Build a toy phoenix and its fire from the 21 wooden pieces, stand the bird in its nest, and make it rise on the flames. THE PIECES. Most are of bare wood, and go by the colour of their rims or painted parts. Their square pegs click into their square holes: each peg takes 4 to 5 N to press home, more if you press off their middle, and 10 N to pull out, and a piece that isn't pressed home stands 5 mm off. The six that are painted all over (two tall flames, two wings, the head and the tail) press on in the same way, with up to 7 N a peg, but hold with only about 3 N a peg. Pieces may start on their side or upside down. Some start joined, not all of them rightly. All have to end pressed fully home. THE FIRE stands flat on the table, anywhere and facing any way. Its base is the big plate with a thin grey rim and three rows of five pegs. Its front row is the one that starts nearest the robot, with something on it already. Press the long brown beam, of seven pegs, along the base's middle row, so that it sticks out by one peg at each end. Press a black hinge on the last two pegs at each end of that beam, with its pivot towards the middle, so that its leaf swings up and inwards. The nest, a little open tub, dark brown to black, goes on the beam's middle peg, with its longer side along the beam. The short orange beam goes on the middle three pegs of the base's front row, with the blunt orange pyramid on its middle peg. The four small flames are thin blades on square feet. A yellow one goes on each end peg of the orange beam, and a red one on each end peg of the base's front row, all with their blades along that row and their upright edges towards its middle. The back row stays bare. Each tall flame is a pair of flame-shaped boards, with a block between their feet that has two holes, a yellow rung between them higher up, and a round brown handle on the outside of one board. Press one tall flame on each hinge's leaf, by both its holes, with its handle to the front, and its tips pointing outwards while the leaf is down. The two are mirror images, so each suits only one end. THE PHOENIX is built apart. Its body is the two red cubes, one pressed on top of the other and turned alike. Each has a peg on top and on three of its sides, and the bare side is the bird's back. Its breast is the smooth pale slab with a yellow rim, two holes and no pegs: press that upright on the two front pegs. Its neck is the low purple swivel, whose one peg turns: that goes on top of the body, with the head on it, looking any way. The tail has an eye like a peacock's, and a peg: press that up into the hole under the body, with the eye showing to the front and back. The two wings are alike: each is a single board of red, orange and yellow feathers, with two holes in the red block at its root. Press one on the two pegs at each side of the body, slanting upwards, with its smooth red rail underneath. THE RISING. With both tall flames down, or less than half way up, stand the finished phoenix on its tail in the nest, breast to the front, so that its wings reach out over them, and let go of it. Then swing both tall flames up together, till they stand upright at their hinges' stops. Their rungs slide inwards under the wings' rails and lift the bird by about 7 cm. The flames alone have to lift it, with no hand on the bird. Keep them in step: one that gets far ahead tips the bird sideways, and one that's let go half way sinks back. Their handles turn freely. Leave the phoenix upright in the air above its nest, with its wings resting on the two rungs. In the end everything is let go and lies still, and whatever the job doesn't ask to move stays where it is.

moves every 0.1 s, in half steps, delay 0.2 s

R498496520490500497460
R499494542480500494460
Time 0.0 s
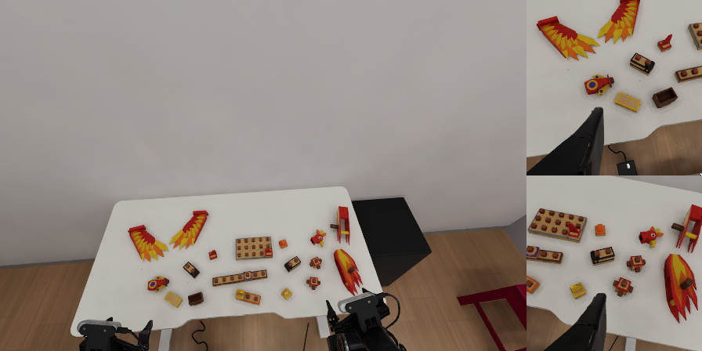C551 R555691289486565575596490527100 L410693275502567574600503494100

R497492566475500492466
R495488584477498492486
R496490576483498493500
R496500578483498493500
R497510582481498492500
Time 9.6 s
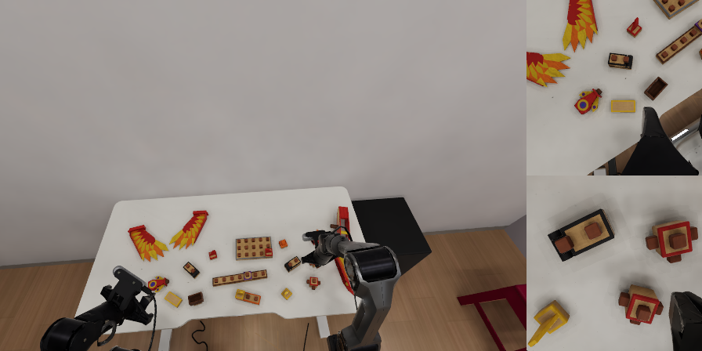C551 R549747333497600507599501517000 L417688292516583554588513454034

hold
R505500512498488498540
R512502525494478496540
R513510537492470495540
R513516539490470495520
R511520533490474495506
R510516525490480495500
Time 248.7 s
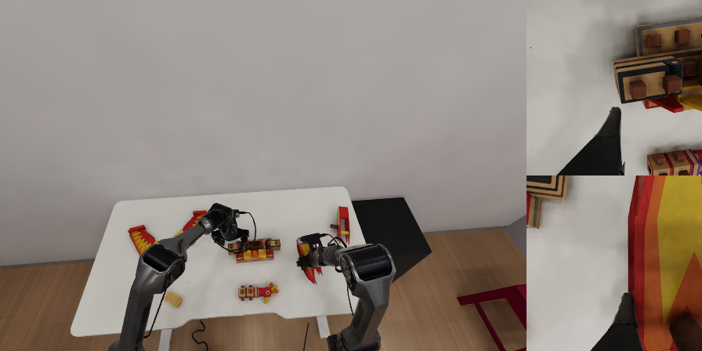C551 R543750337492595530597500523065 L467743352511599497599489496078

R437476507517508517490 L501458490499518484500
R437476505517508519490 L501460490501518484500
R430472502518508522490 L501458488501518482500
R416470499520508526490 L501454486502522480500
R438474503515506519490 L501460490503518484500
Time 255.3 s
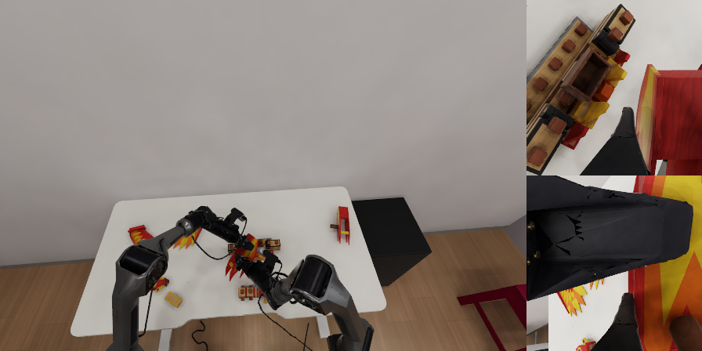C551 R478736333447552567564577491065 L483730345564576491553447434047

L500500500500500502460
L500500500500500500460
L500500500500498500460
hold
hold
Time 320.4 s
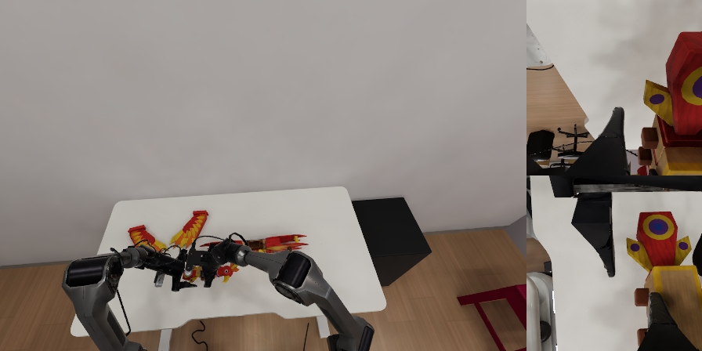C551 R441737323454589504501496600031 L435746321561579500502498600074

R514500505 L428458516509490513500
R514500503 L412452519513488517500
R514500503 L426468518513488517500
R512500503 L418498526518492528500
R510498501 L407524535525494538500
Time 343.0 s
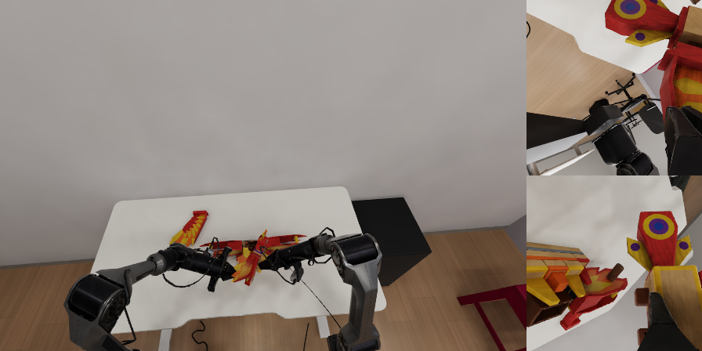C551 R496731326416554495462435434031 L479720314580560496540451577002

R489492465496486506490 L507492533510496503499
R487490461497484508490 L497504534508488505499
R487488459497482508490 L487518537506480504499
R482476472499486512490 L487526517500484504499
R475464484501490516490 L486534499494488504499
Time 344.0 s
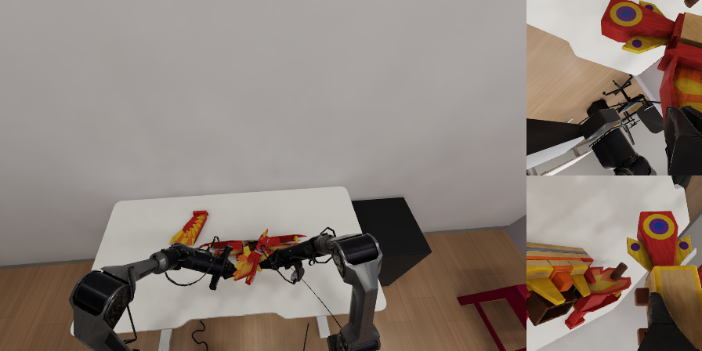C551 R497731326416555495461435435031 L480721316581559498539449576002

R458434428491468533490 L480526549503478514499
R461438431491470531490 L480526545503480514499
R461438433492472529490 L481526543505480514499
R461440433492472529490 L481526543505480514499
R461440433492472529490 L481526543505480514499
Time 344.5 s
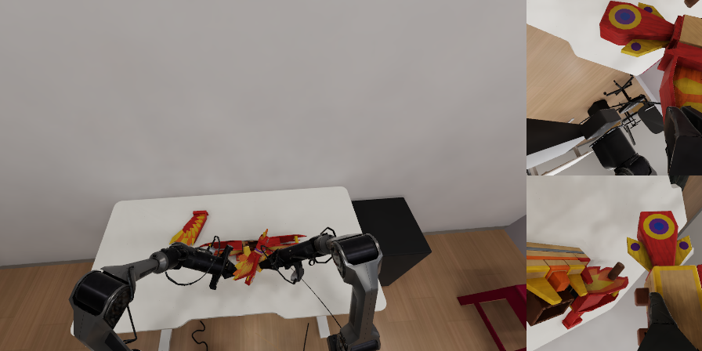C551 R496730326416554495462434435031 L480721316581559498540449576002

R468452447494476524490 L485520533503484512499
R473464458495482518490 L488516525501488510499
R477470464497484516490 L490514519501490508499
R478476470497486512490 L493510515500492506499
R480480474499488510490 L495510512500494506499
R482484476499490508490 L495508508500494504499
R484486479499490508490 L496508506500496504499
R485488483500492506490 L496506504
R489492487500494504490 L496506504498496504499
R491496489500494502490 L498504502498498504499
R493498491500496502490 L498504500
R493496491
R493496491
R493496491 L498504500
R493496491
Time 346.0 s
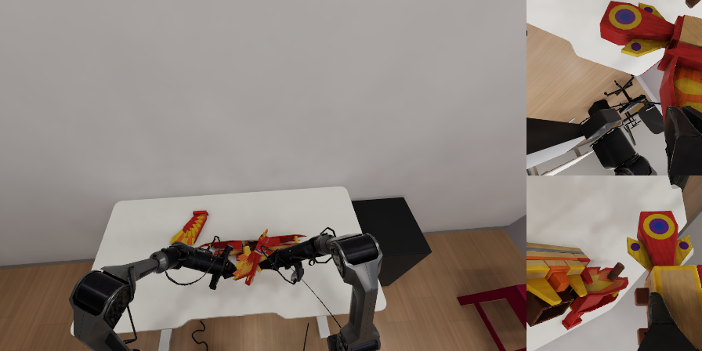C551 R496730326416554495462434435031 L480721316580560497540450577002

R493496491
R493496493
R493496493
R494494494
R494494496
R494496496 L500500500500500500514
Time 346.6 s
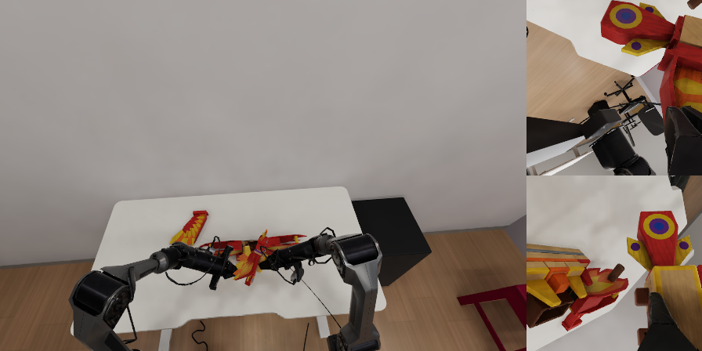C551 R496731326416554494462435435031 L480721315580560497540451577002

R494496496 L500498498500502500514
R496496496 L500496498498502498509
R507504509 L503492492
R513510515502506494490 L485478493
R511510515502506494490 L466466493
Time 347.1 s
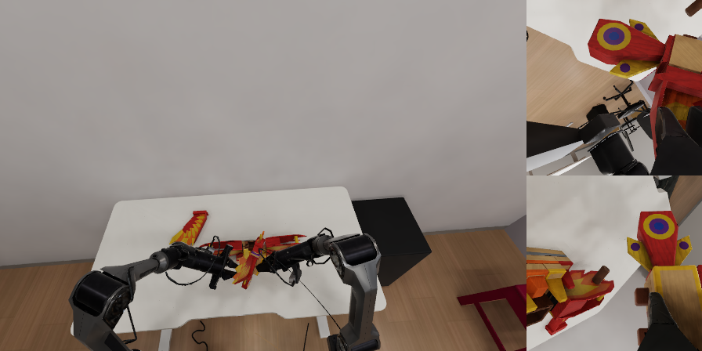C551 R494729323414551490468433433031 L479722317579561499539451578015

R509508511502504494490 L442458497502502500500
R507506509 L426460502504500504500
R506502506 L440472497
R502500504 L446504502505500512500
L447530510508500521500
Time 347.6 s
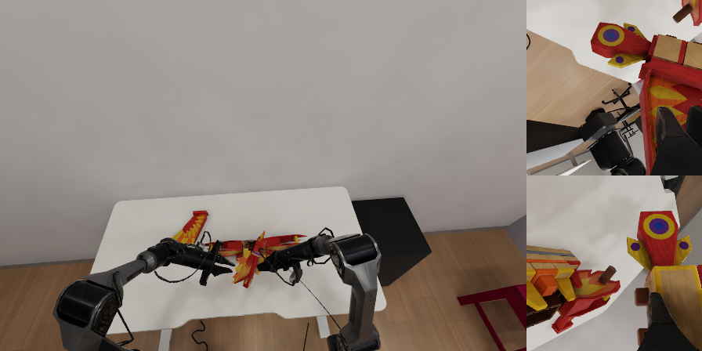C551 R495730324416553492465435433031 L469716319577563503538450578015

L449540514510500523500
L442548519512498527500
L438554521512500531500
L442554519510502529500
L440556521512502529500
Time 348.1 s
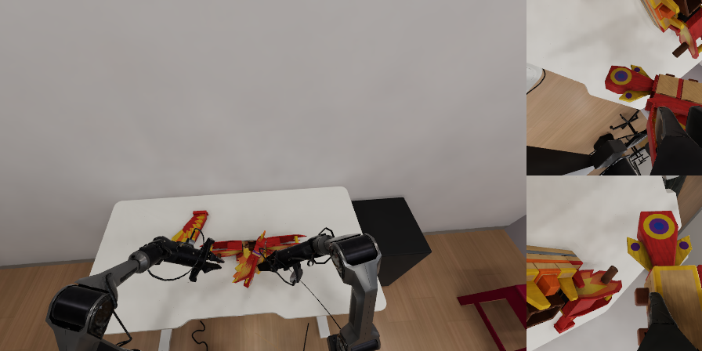C551 R495730324416553492465434433031 L459722324566574511545450574015

L436554527514502531500
L442548525512504529500
L438550525512506531500
L435548531514508531500
L443540530514506527500
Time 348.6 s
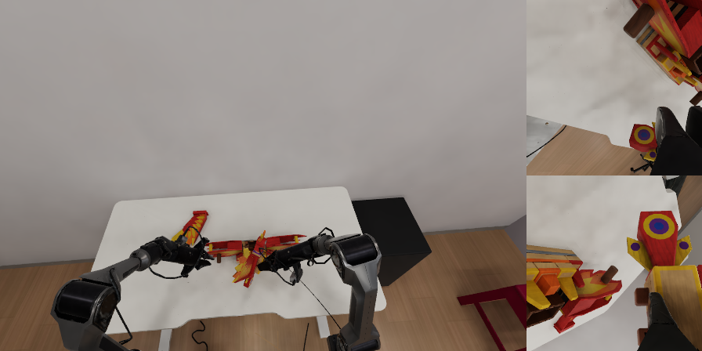C551 R495730324416553492465435433031 L448732330549585518555454570015

L441536537518508530500
L437536541520510532500
L445530534516510527500
L443530540518512530500
L438530545520514532500
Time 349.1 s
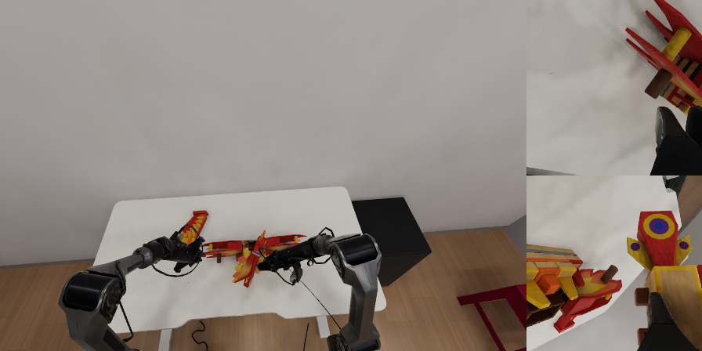C551 R495730325416553492465435433031 L436739338532591527566458562015

L449524536516512527500
L446522542518514530500
L444522548520516532500
L439522559525518534500
L441520563527520534500
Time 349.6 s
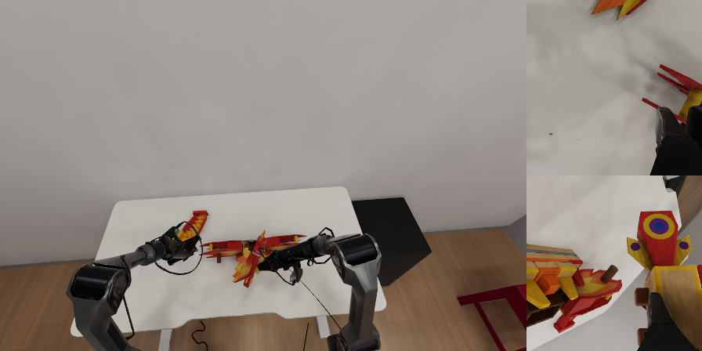C551 R495730325416553492465435433031 L426744347517591538578464551015

L447516566529522534500
L453512566529524534500
L461508567530526532500
L467506566530528532500
L477504564532530529500
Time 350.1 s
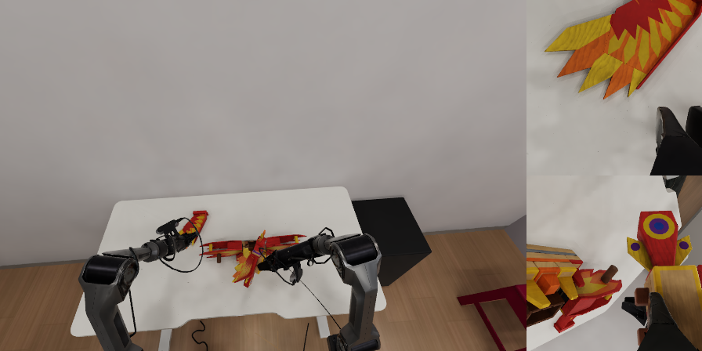C551 R495730325416553492465435433031 L417748360503584555590474534015

L483504563532530529500
L493502560532532525500
L499500558532532523500
L508500555532534521500
L516500553532536521500
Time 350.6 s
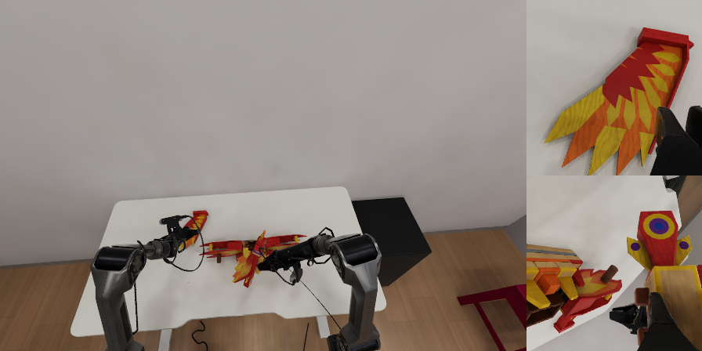C551 R495730325416553492465435433031 L415749373503569572598485510015

L524504548533536519500
L531504543533536515500
L533510535529534512500
L532514529525530508500
L528514522519526508500
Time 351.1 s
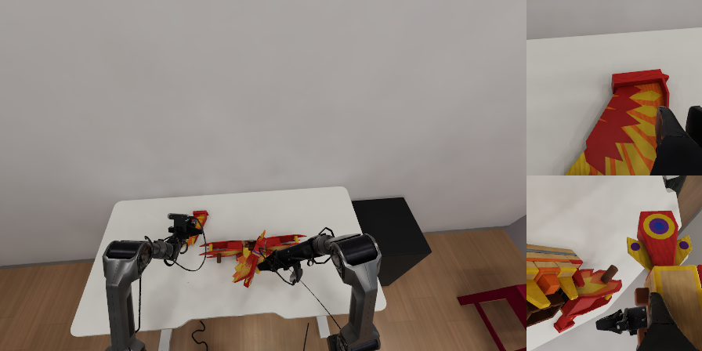C551 R495730325416553492465435433031 L421750383516552584599495484015

L517510515514518505500
L507512513508510505500
L499514512504506504500
L495518512
L495518510
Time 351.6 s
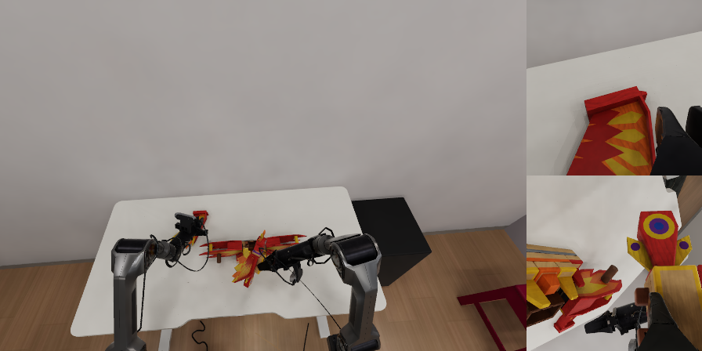C551 R495730325416553492465435433031 L426752387525544586596498473015

L495518510
L495518510
L495516508
L494512504
L492508499
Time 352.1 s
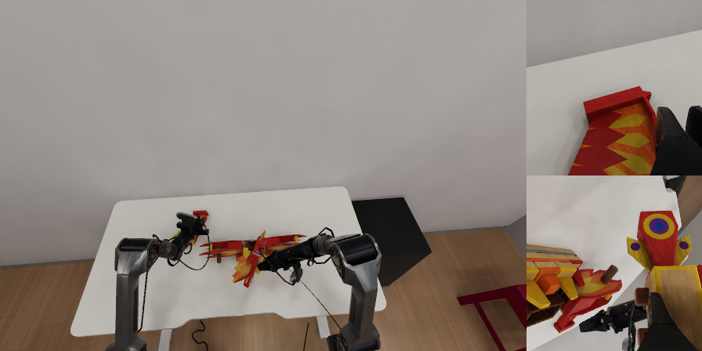C551 R495730325416553492465435433031 L426755389526544586596498472015

L494504500
L494504500
L494504500
L494504500
L496504500
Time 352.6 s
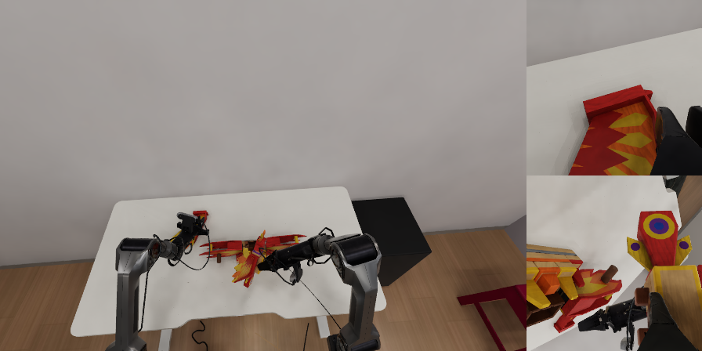C551 R495730325416553492465435433031 L426756389526544586596499472015

hold
hold
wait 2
L501514508502500500508
L505524514502500500508
L505526514
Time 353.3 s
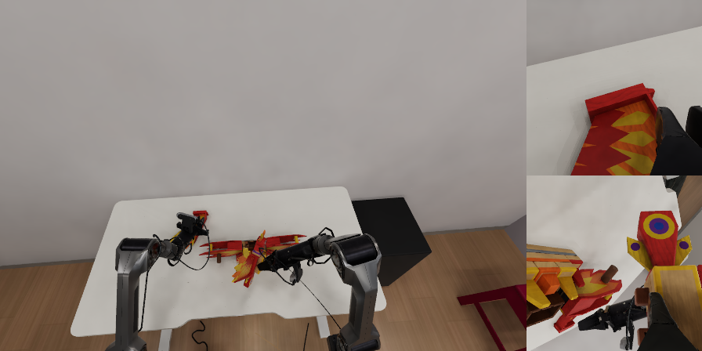C551 R495730325416553492465435433031 L426757389526545586596500472019

L505520514
L503516514
L505514512
L505512510
L506508506
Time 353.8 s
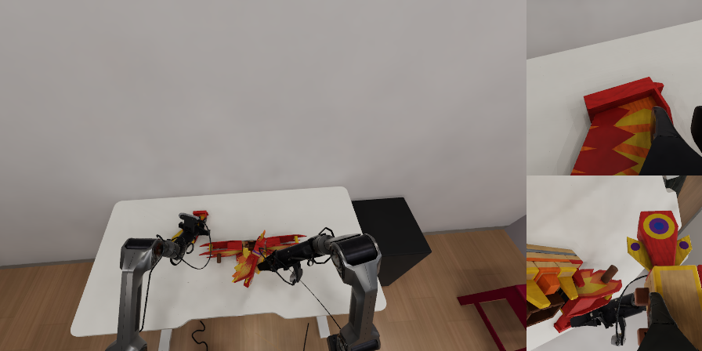C551 R495730325416553492465435433031 L426762392526544586596500471022

L506508506
L505510508
L507512509
L508508505
L506504500
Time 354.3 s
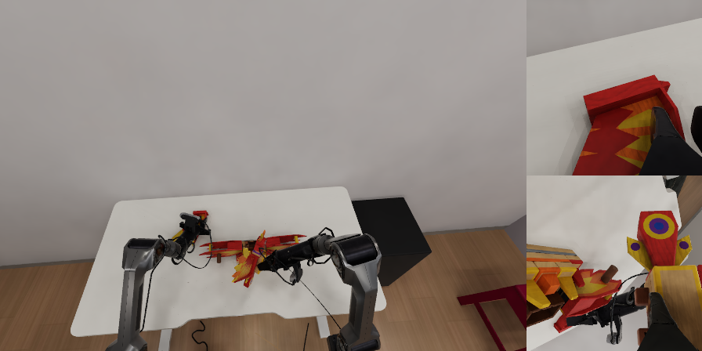C551 R495730325416553492465435433031 L426764394525544586596501471022

L506500500
L506498500
L506498500
L506498500
L506498500
L504500500
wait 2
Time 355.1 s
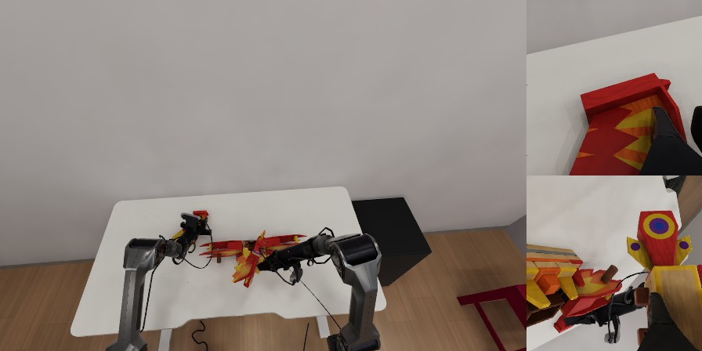C551 R495730325416553492465435433031 L427765394526544586596500471022

hold
hold
L500500500500500500478
L500500500500500500478
L500500500500500500491
hold
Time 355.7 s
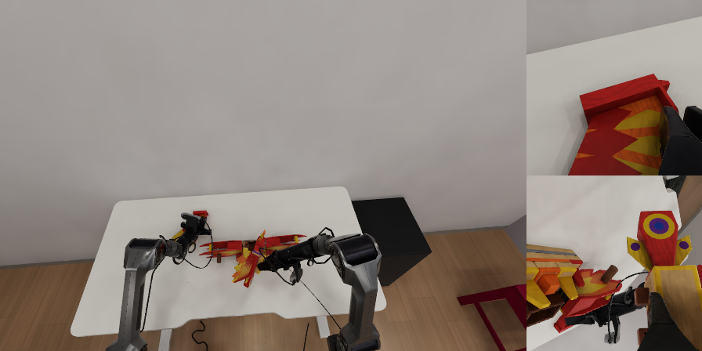C551 R495730325416553492465435433031 L427765394525544586596500471002

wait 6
R505480508512500501490 L500478500
R511460517524498502490 L498456498
R518444522536496503490 L494422500500494494498
R526440522542496501490 L492396503501488488498
R535446519544498498490 L488396505498478480498
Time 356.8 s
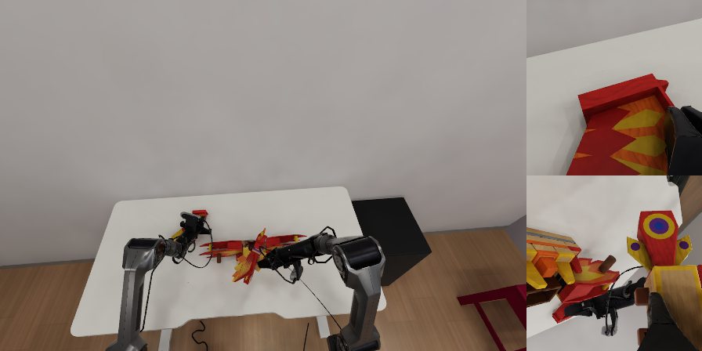C551 R495724327415553497466441426031 L426760394525544586596500472003

R539452515544500496490 L486406503492470473498
R541458511545500492490 L486428495486466469498
R543462509547500492490 L487442489483466467498
R546468508545500490490 L489454485483468465498
R546474506545500488490 L491460483483470465498
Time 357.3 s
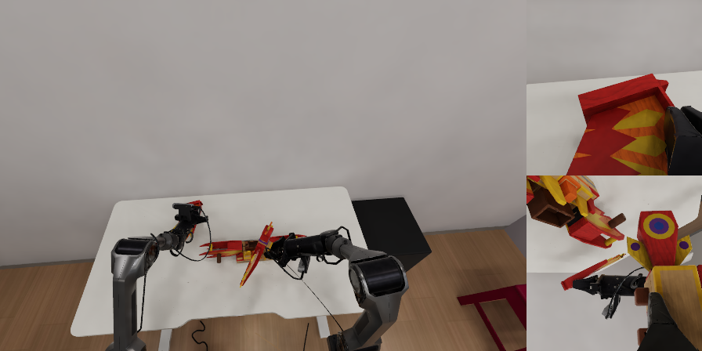C551 R502712331416552514467469411031 L424742395515545588598483492003

R548480506543500483490 L496466480483470465498
R550486502544500481490 L498468476483470465498
R552494500542500479490 L502472474481472462498
R552500498542500477490 L504474472481472462498
R555512494540498473490 L508478471481472462498
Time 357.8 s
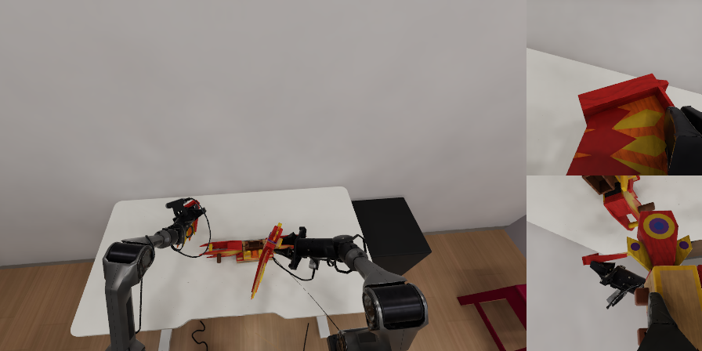C551 R511706332420553529467502406031 L423735392508553585591461516003

R555518492538496471490 L513480469481474462498
R557532489535494469490 L517484467481474462498
R557542485533494465490 L519486465481474460498
R554556474529488462490 L523486464481476460498
R553566468525486460490 L525486464479476460498
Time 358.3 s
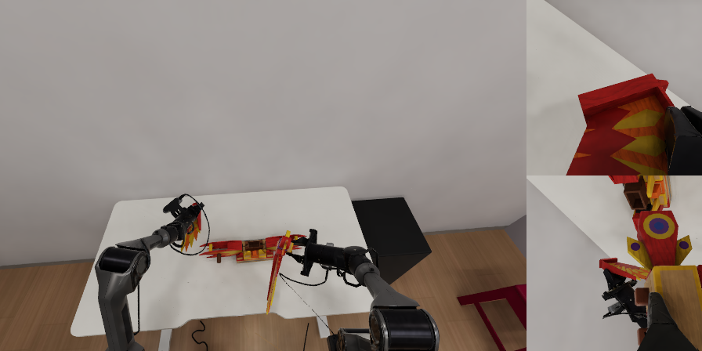C551 R521708330429557541474533409031 L426731387507561579573443538003

R543572461519480461490 L527488462479478462498
R535572459513478465490 L527488464481480464498
R525556468508482475490 L522490472486486473498
R517552467504482478490 L520492474486488477498
R511548467501482482490 L520494474486488479498
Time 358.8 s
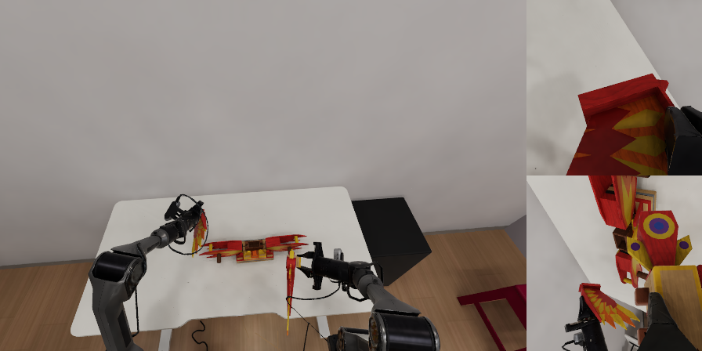C551 R529720323438567540497550413031 L431729381512569572550433555003

R507546466499482484490 L520494474488490479498
R505540468499484486490 L520494478489492483498
R502534472499486488490 L518494477489492485498
R500528476499486490490 L516494479489492487498
R496524476499486492490 L516494479491492487498
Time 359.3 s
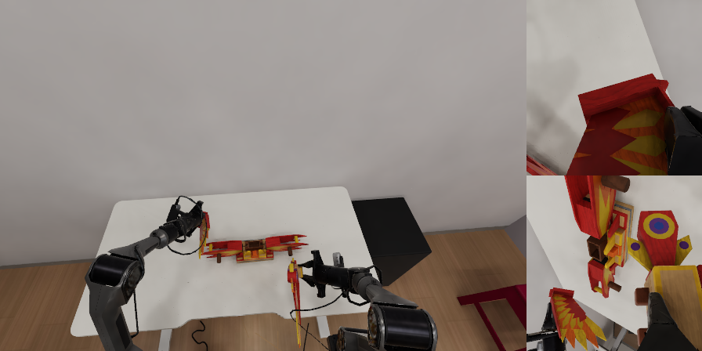C551 R530726318440572535513552415031 L435728377517572568537432563003

R496524478499488492490 L516494481491494489498
R496524476499488492490 L516494481491496489498
R496524476499488492490 L514494481491496489498
R499520482498490494490 L509494485494496494498
R501518486496494496490 L507492491
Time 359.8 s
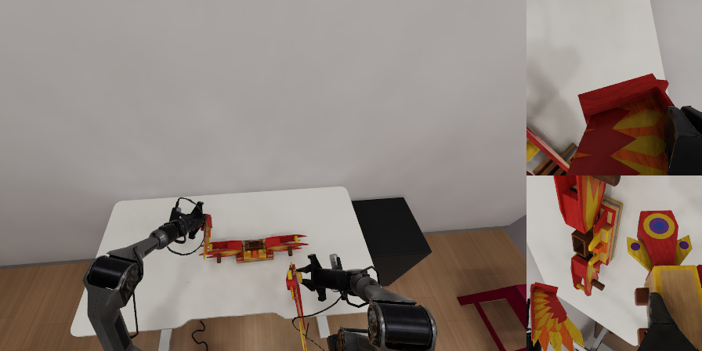C551 R529728315440574531523553418031 L438728374520574564526433570003

R503514488 L502494494
R503512490 L500496494
R503512490 L500496494
R503512490 L500496494
R503510490 L500498494
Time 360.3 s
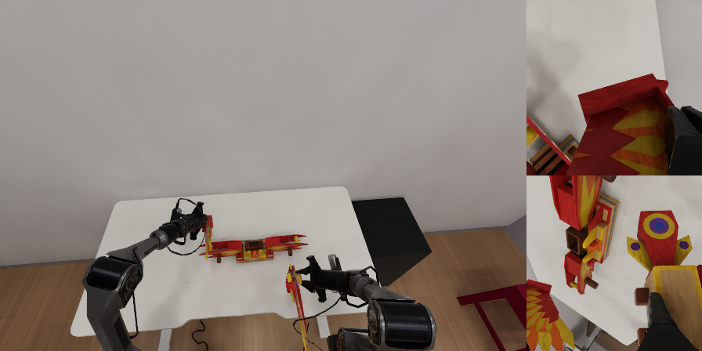C551 R529729314440574530525553419031 L439727374520574564524433570003

R501508492 L500500496
R500504496
hold
hold
hold
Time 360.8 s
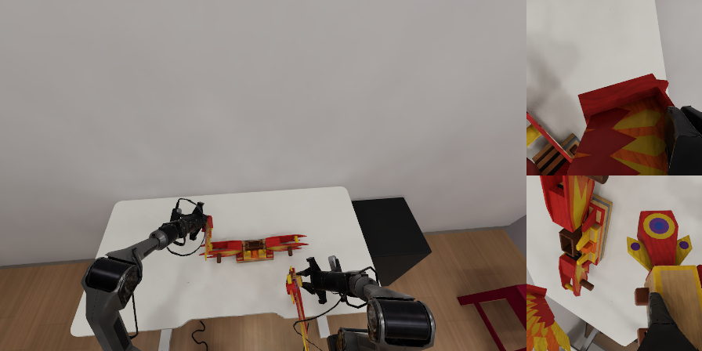C551 R529730313441575528525551418031 L439727373520575563525433570003

R489500491506486496490 L515496487491496487498
R477500484513474493490 L532492474484490475498
R465490485521464494490 L547488464477486466498
R459478491527462494490 L553486460475484462498
R454458500532466499490 L555484458473484460498
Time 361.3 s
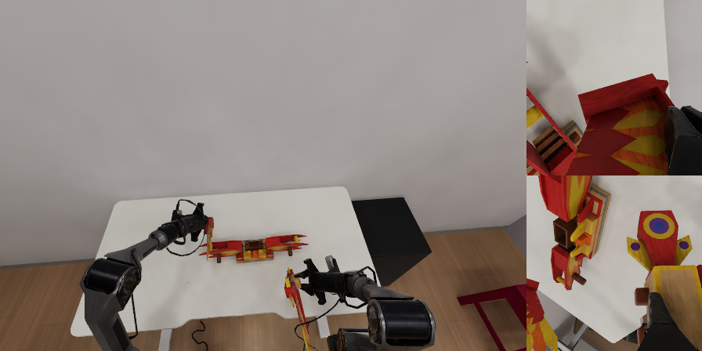C551 R526731311440576524537553424031 L443726370525577559516436576003

R451444508536468501490 L557482458473482458498
R454438520530478504490 L559482459471484460498
R458438527524486504490 L562480457471484460498
R474456524516494503490 L564480455469486459498
R487474517508500503490 L564476455469486459498
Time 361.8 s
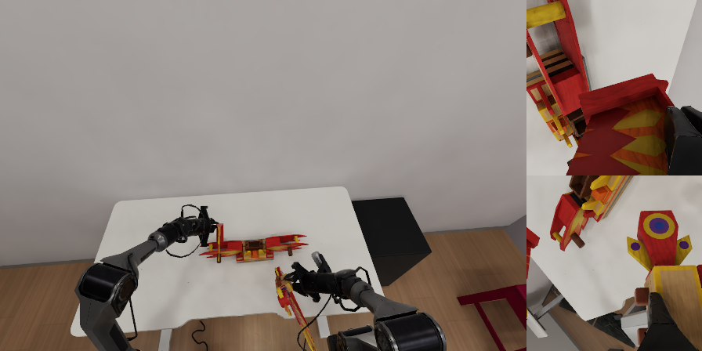C551 R517723310434572524552566445031 L454723361540578548492451587003

R495484514506500500490 L566474451467488461498
R497486514506502500490 L566472449465488461498
R497486514506502502490 L568470447463490461498
R499484514506502502490 L568468447463492461498
R499488512 L570466447463494461498
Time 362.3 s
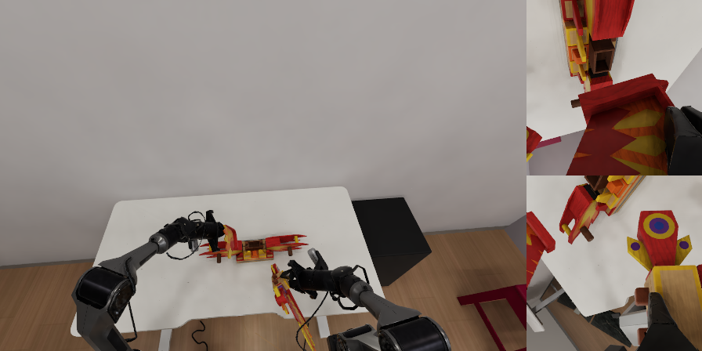C551 R515721311434571524553566447031 L466718352555575536475474593003

R497490510 L570464447463494463498
R498496504 L571462445463496463498
L571460443461496465498
L571462441459498465498
L569466441458500469498
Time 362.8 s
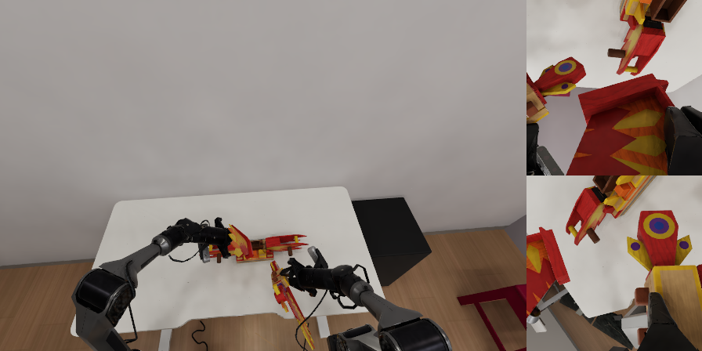C551 R515720312434570526552568448031 L480712340571567520469504595003

L550474458470500476498
L543490463473502484498
L539500467477504488498
L539508465477506490498
L537508469479504490498
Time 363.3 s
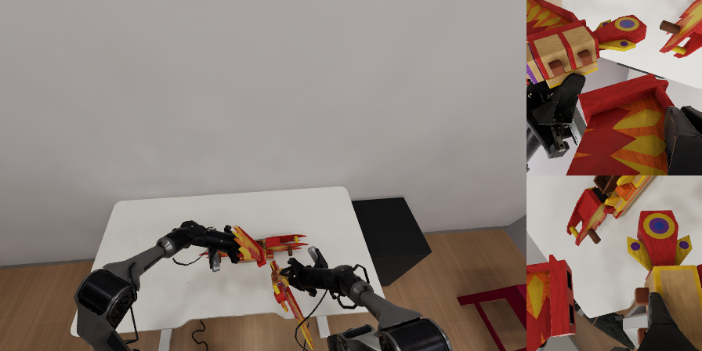C551 R515720312434570526552568448031 L490708331580560507472527592003

L526504480485502493498
L521506486489500493498
L517510487492500495498
L517514487494500496498
L515516487
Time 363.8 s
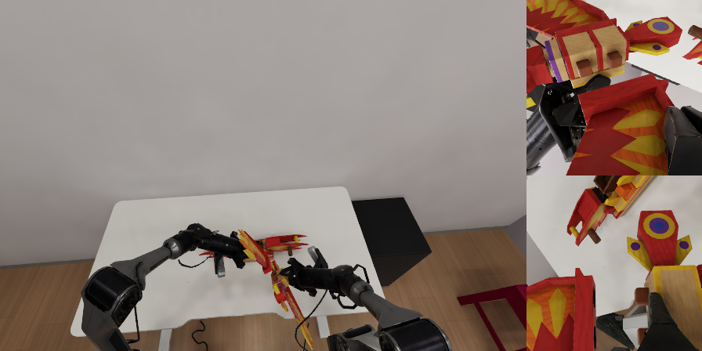C551 R515720312434570526552568448031 L494709326582558501475534591003

L513518491
L513518493
L510516495
L508514499
L506510500
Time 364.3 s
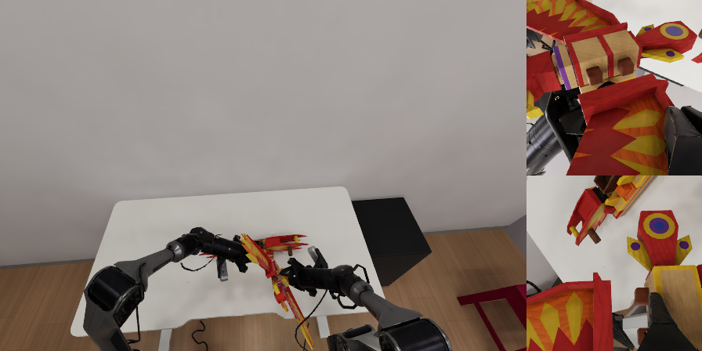C551 R515720312434570526552568448031 L496711324582557500476535591003

L504508500
L504508500
L504506500
L504506502
L502506500
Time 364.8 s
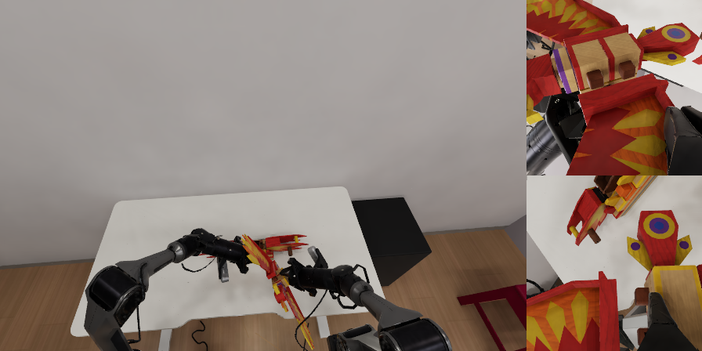C551 R515720312434570526552568448031 L497711324582557500476535590003

hold
hold
hold
hold
L502506496
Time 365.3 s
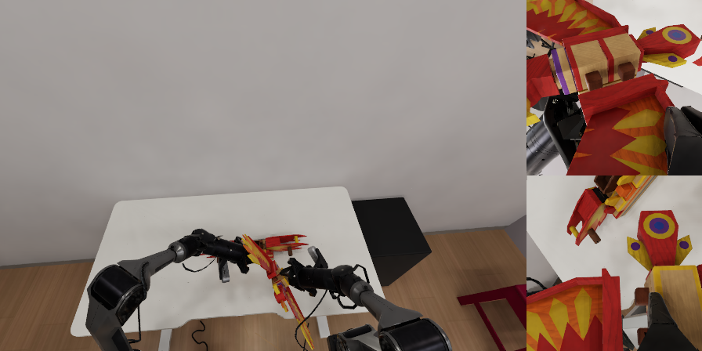C551 R515720312434570526552568448031 L497712324582557500475536590003

L507510493500502498498
L509514491
L509514491
L504508494
L502502500
L500500502
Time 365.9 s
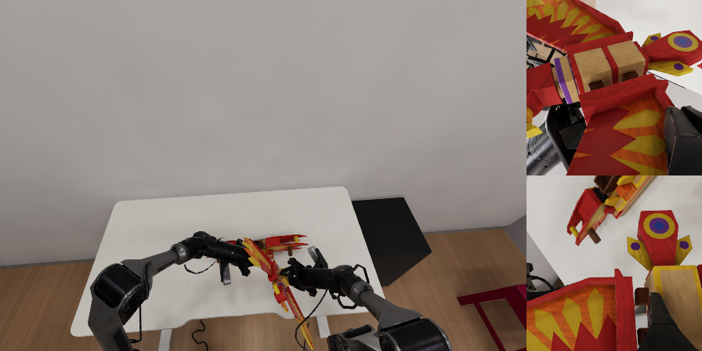C551 R515720312434570526552568448031 L498714322583556499476536590003

hold
L502502500
L502504498
L504506496
L504506494
L504506496
L502504496
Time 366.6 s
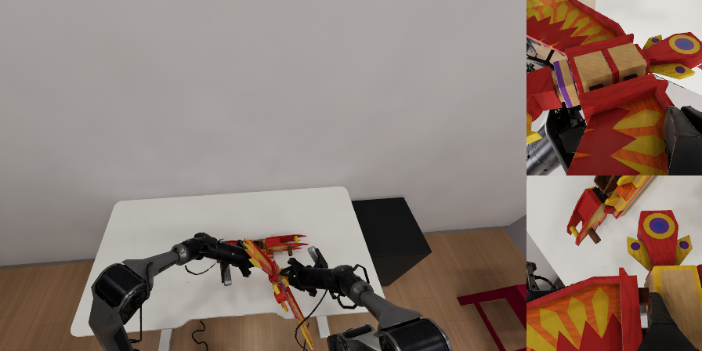C551 R515720312434570526552568448031 L499715322583556500476536590003

L500502496
hold
hold
R498494506500502502490 L510500481494502498498
R493488511502504504490 L519498465490504495498
R486484501499500508490 L511506483494496500498
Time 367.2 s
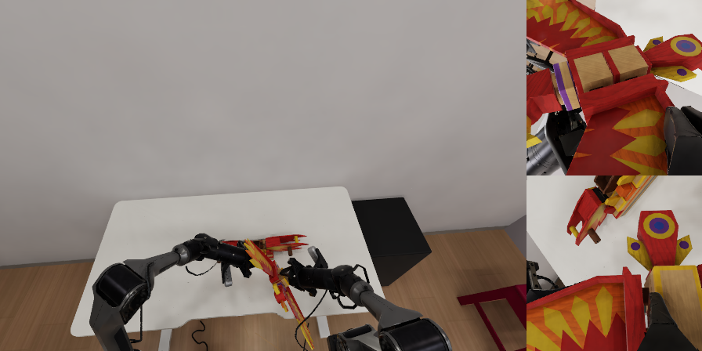C551 R515720312434570526552568448031 L499716322583556500476536590003

R480482494499496512490 L504514498498490506498
R484478505501500510490 L496526494501500508498
R487476515503504510490 L491536489505510508498
R494476526503508508490 L498526472502518502498
R499478534506512504490 L504518456500526494498
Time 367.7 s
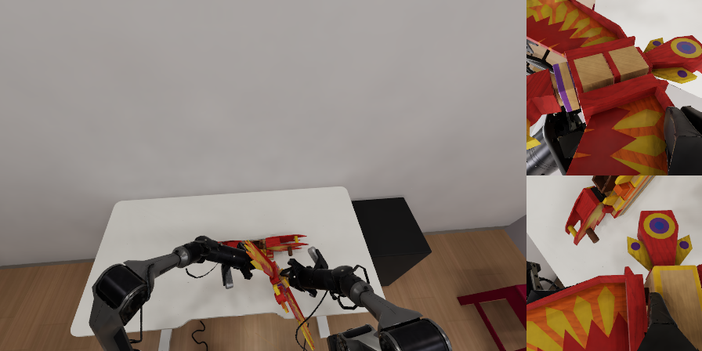C551 R515720312434570526552568448031 L499716321583556501474536590003

R492478525504508506490 L511506461496520494499
R485476517501504510490 L517494465493514491499
R478464520503504516490 L509510461492512501498
R474452526504506520490 L502528456491512509499
R467440532506508525490 L502534444491518509499
